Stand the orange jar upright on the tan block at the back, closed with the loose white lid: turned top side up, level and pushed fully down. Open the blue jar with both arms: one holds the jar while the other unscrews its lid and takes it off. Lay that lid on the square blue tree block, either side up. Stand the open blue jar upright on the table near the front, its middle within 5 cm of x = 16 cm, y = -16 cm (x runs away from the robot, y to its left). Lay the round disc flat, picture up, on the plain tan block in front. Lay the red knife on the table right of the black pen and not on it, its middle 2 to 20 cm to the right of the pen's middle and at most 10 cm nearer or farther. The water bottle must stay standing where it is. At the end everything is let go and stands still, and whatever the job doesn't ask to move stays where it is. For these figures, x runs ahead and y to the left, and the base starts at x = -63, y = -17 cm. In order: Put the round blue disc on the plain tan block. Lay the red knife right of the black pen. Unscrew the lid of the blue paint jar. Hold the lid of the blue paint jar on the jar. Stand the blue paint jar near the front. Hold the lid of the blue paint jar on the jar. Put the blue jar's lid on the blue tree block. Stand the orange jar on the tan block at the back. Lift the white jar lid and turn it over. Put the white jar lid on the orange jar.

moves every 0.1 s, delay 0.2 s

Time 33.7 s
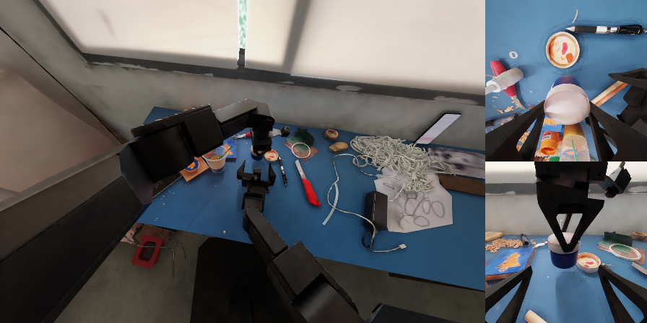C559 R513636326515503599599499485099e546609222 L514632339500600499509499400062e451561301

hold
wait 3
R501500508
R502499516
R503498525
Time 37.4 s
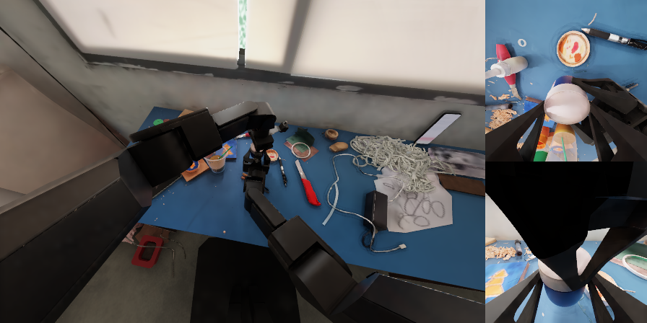C559 R514636341515503599599500485060e548608238 L513631339499600500539500408062e449564299

R504499502 L504500497500472498490
R504501500 L504502496499471498490
R504502499 L505502495499471498490e507507496
R503501500 L505501497499472499490e509502499
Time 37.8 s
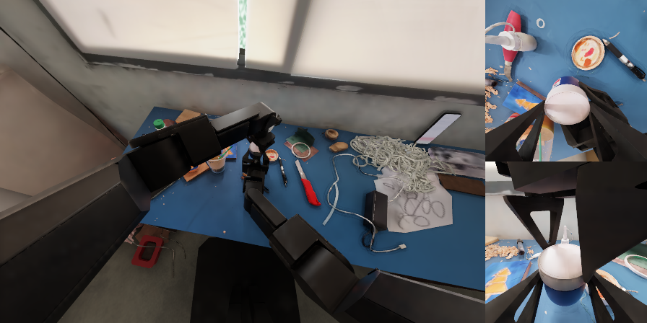C559 R513635342513503599599499487060e549607240 L512631340499600501567501426063e448567298

Re508498508 L504500498499474500460
R502499500e509498509 L505500498499472500460
R503499500 L505501498499471499460
L503503497499473500490e514500500
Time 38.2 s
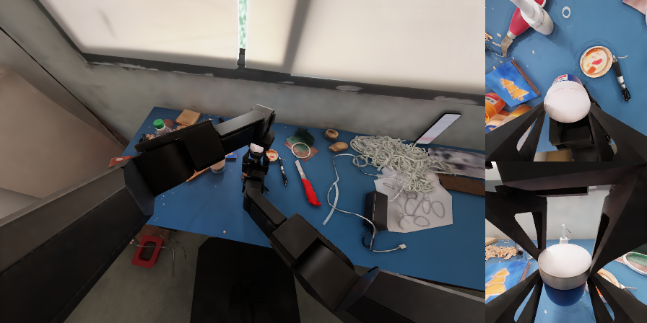C559 R513636342515504599599500485060e550607241 L512631339500600500591500459062e450569296

R501503499 L502504498499472500490e515497502
R500502499 L502503498499473501490
L503504498498472500490
R501502500e506498507 L502504498498472500490
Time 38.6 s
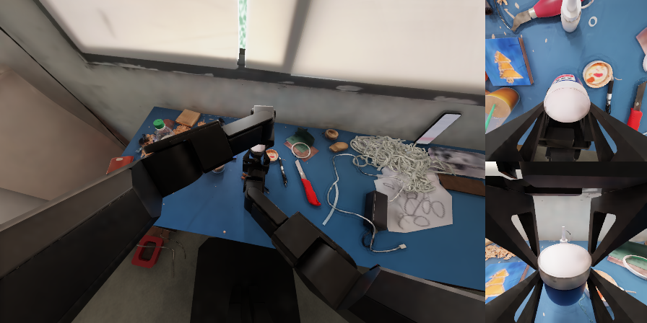C559 R513635342514502599599499486060e552607242 L513630339500600501600500502062e456569296

R501502499e506498508 L501504498498474500490e517500498
R501502500 L501499499499480500490e512496501
L500493500499486501490
R502502500 L501488500499492500490
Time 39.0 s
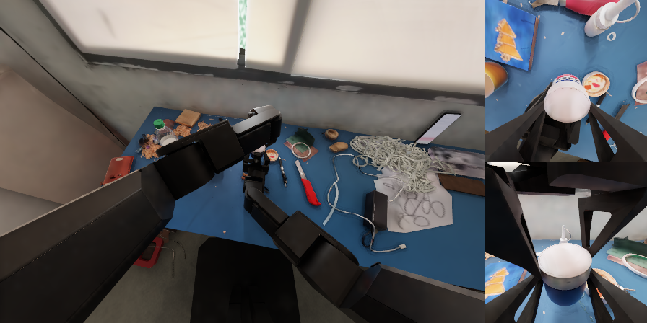C559 R513635341513502599599499487060e553607243 L513630339500600501593500536061e461570295

R503504500 L502482500499497500490
R505506500 L503486500
R505511499496502500490 L505491500
R506514498496502499490 L506494498
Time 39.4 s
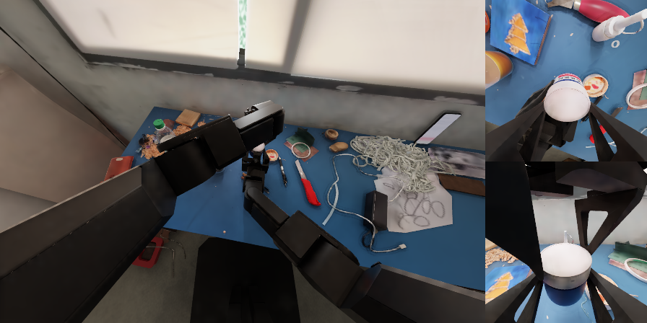C559 R512632342512499599599501488060e553607243 L512627339498600500590502543061e461568296

R506514499496502499490e503499505 L506495498
R506514499496502499490e503499505 L506495498
R505515498495501499490 L505495498
R506515498495501499490 L506495498
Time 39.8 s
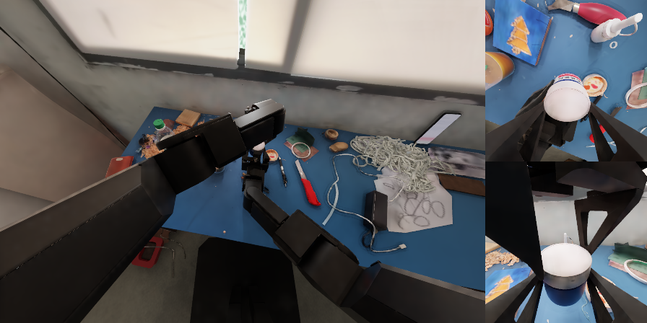C559 R512632342513499599599501487060e553606244 L512627339498600500590501543061e461567297

R507515498496501499490 L506495498
R507514498496501499490 L507495498
R507514498496501499490 L507495498
R507514499496501499490 L507495498
R508514499496501499490 L506495498
R507514499496501499490 L507495498
R507514498496501499490 L506501499
R508514498496501498490 L506507499
R507514498496501499490 L504513498
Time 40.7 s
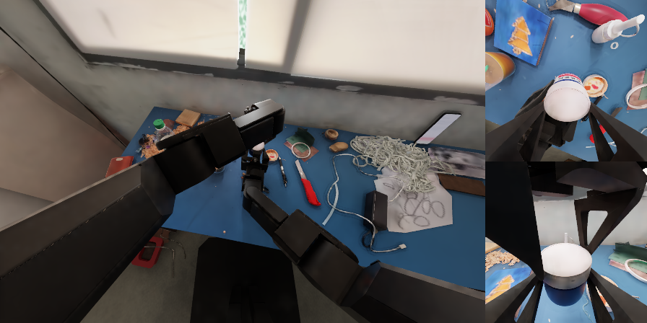C559 R512632342513499599599501487060e553606244 L512627339498600500591501542061e461567296

R505513497497501499490 L502516497
R503509498 L500512497
R502504498 L499508497498497500490
R501502499 L499505498
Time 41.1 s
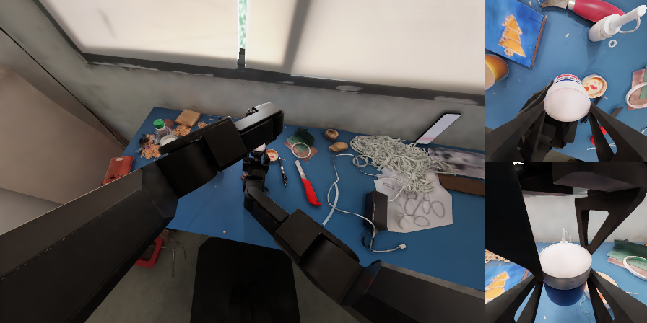C559 R513635342514502599599500486060e553606245 L514630339500600501591499541061e462569295

L499505498
L499504498
L499504498
L498504499
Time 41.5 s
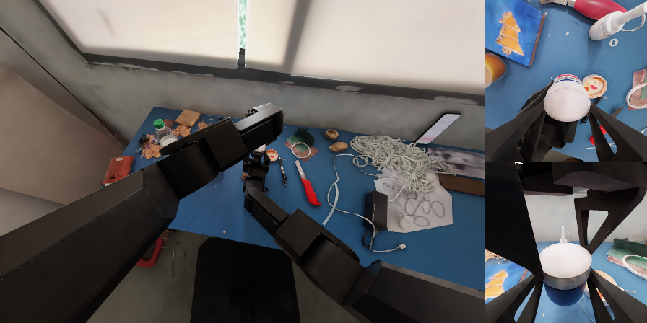C559 R513635342514502599599500486060e553606245 L514630339501600500591499542061e462570295

L499503498
L499502499
hold
hold
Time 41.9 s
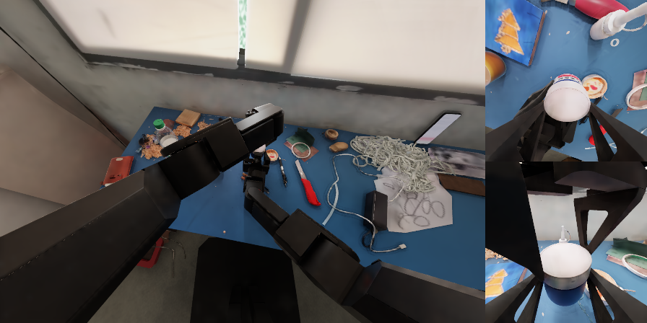C559 R514635342514503599599500486060e553606245 L514631339501600500590499543061e463570295

L500501499500500500519
L500500499500500500519
L500501499500500500518
R493494501 L500500500
R492493501 L500500500
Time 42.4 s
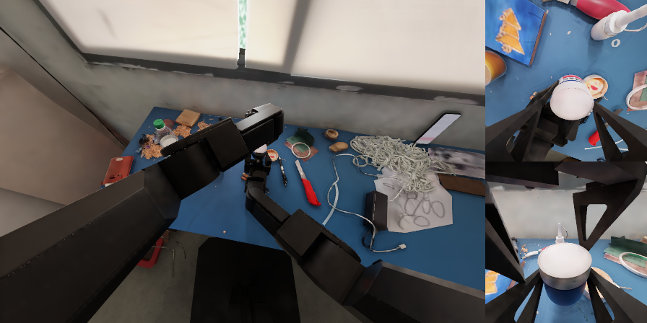C559 R516637342515504599599498485060e554606245 L514631339501600499590500543078e463570295

R492494501
R493495500
R495495500 L500500500500506500500
R496496500 L500500500500511500500
R497497500 L497500501501517501500
R497496501 L495499502501522501500
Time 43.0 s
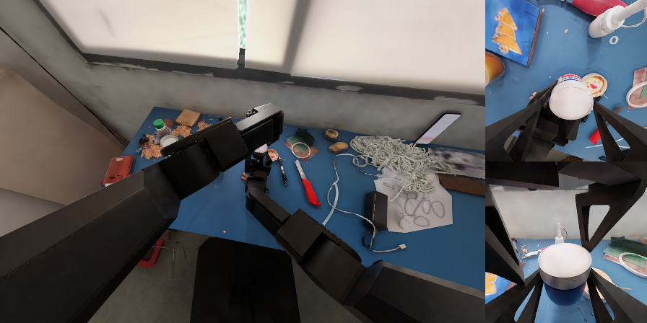C559 R516637342515504599599498485060e554606245 L514631339502600499592499539079e462570295

R497496501 L495497503502526501500
R497496502 L496496504502528501500e482481514
R498499501 L499494503501529500500e484478515
R498500501 L498491507504529501500
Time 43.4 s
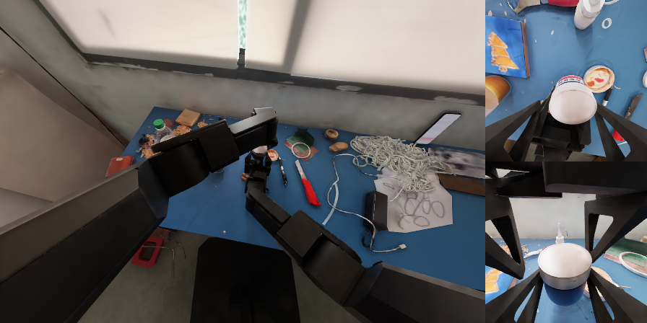C559 R515637341515504599599499485060e554606244 L514634337502600496600498503079e457567297

L499493504502528500500
L499496500501529501500
L499495501501528500500
L498496500500528500500e492479511
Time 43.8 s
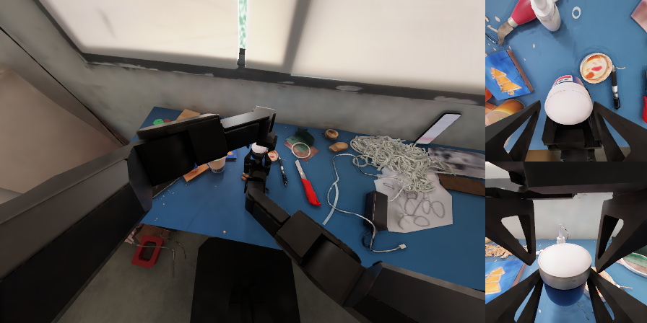C559 R515637341515504599599499485060e554606244 L514632339500600499594499466079e452562300

L497497500500528501500e494478511
R500498501 L495497502502529502500
R500498501 L496499502501528501500
R500498501 L493500502501515502500
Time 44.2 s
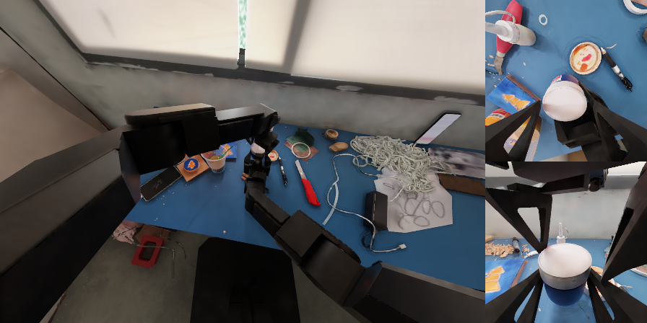C559 R515637341515504599599499485060e554606244 L515631338502600499572498430079e450556303

R500498501 L493501503501503503500
L495500502
L496501502
L496501502
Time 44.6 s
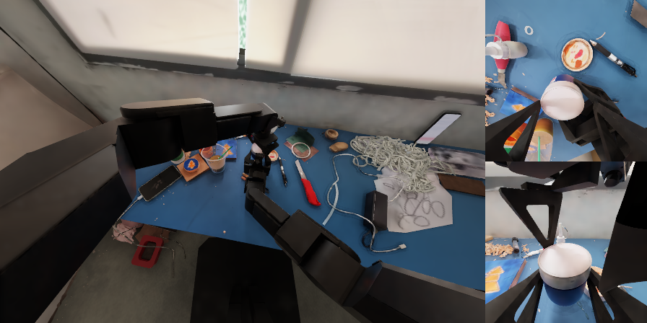C559 R515637341515504599599499485060e554606244 L515631338502600499557498418079e449553305

L496501502
L496501502
L497501501
L497501501
L498501501
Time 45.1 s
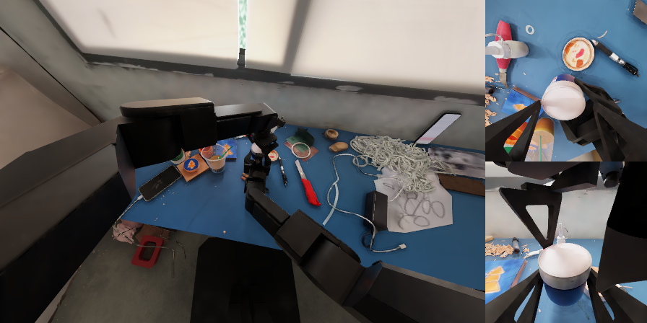C559 R515637341515504599599499485060e554606244 L515631338501600500557499418079e450553305

L498500501
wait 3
L499503502500500499460
L499506505500500499460
L499504504499499499460
L502502502500499499460
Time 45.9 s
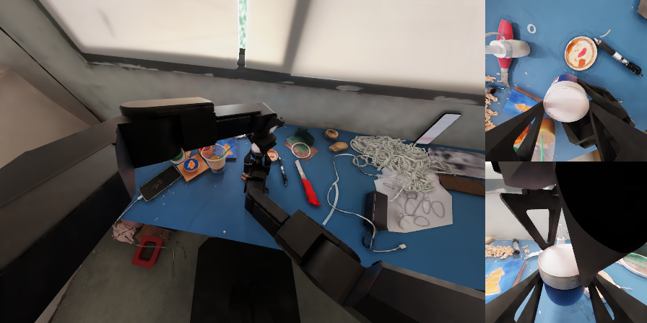C559 R515636341515504599599500485060e554606244 L513632339500600500556499417062e450553305

L502501502500493499460
L502501502500488499460
R501501498 L503501500499482499490
R501501498 L502502500499478499490
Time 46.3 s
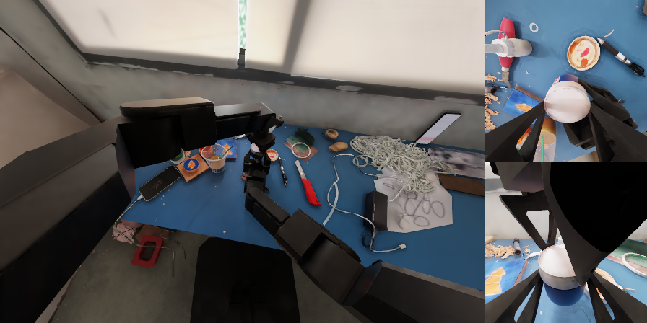C559 R514636342514504599599500486060e554606245 L513632340499600500561501421062e450554304

R501501498 L502501500499475498490
R501501498 L503501500500472498490e505506497
R501502498 L502501500500471498490e507505498
R502502498 L502501501501473500490
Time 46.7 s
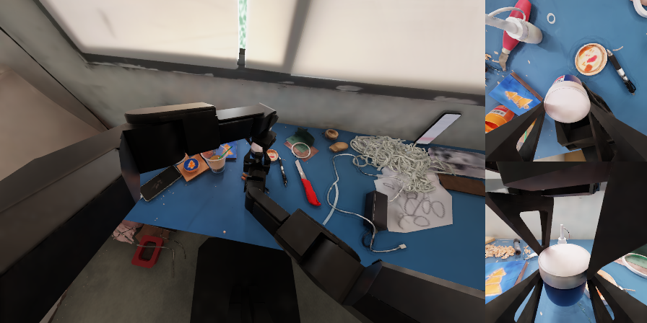C559 R514636342514504599599500486060e554606245 L513631340501600499585499448062e451556303

R502502498 L502501501500473499490
R502502498 L502502500499472498490
R502503498 L501502501499471499490
R501502498 L501504501499471499490
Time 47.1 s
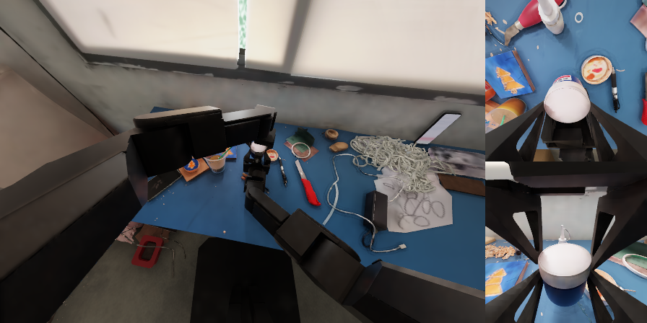C559 R514636342514503599599499486060e554606245 L514631340500600501598500482062e454559302

R501502498 L500506501499471499490
R500501498 L499506501499471499490
L498505501499471499490
L498505501499472499490
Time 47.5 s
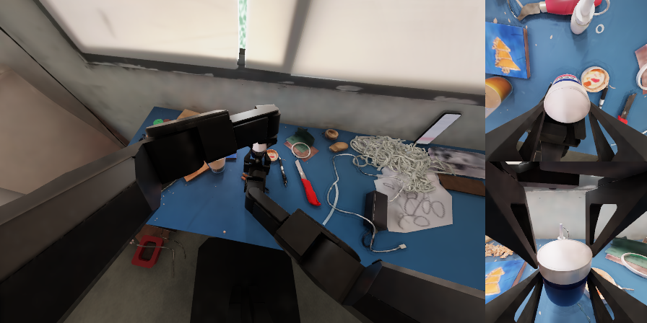C559 R515637342515504599599499485060e554606245 L515630340500600501598499521062e459562300

L498501501499479500490
L498497500499485500490
R500501498 L498491501499492500490
R502503498 L499486501499497500490
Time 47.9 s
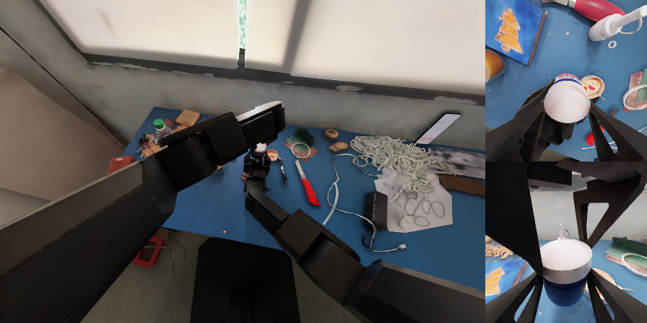C559 R514636342514503599599499486060e554606245 L514629340501600500588499547062e463565298

R502503499 L500489501
R501503500 L501493503
R499502500 L504496500
L505496499
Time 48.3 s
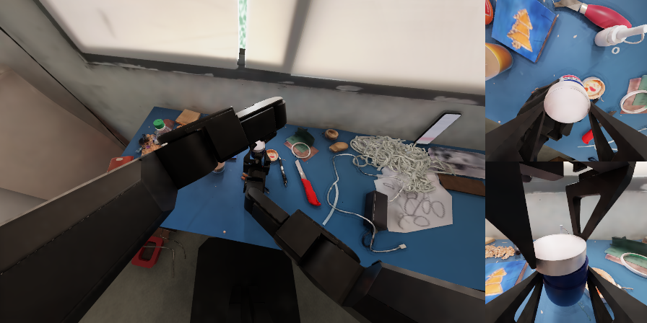C559 R514636341515503599599500485060e554606244 L513627340499600499585502552062e463564298

L505496499
L505496499
L505496500
L505497499
L504497500
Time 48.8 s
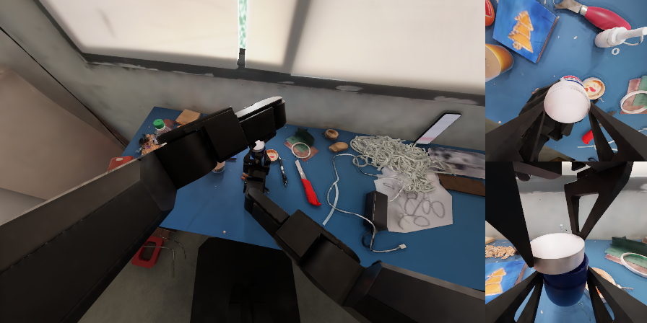C559 R514636341515503599599500485060e554606244 L513627340499600499586501552062e462564299

L503498499
L503499500
L502499500
hold
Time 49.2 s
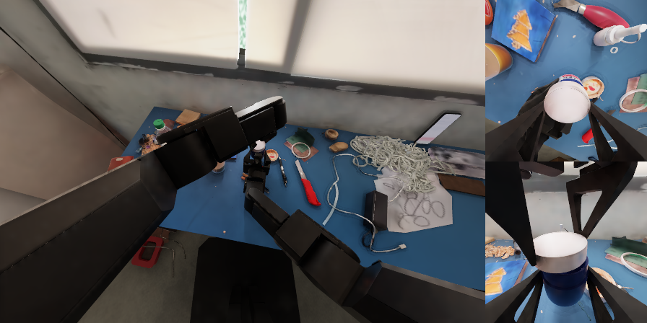C559 R514636341515503599599500485060e555606243 L513626340500600499586501551062e462563299

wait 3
R494501491499495500490 L499491503500501500490
R489501481498490500490 L496483506500502500490
R482499463499483499490 L484492524502508500490
R476504449497479499490 L470509537502513501490
R470504440497475499490 L449526536500513504490
R467499439497473500490 L437533534499513505490
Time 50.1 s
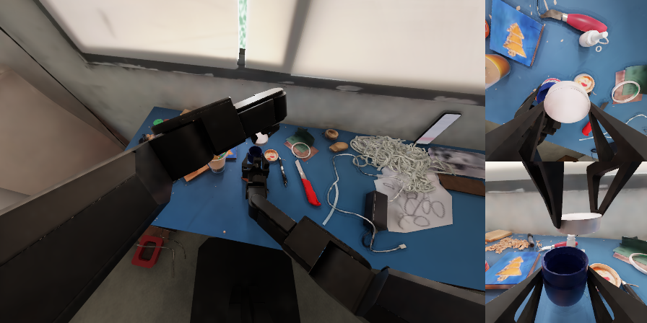C559 R508638331495508600600498505060e562607239 L514622347505600501593495537062e459559302

R468497439497473500490 L430533518499513504490
R469498438497473500490 L428531504499513504490
R471500444497476500490 L439529493499513502490
R475501450498479500490 L454531484498511502490
